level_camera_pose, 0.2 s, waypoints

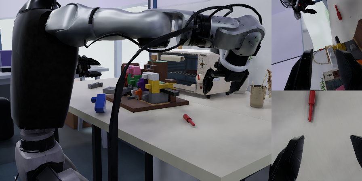R 202 126 662, -12 80 59, 98 1 20, 63. L -124 103 919, 84 9 -54, 8 96 28, 31. Camera 236, 0 19 98, 100 0 0
R550531415488580559598501520063 L469526480584509446508596528031

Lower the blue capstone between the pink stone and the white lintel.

R550531415488580559598501520064 L461534480580518443505593536030
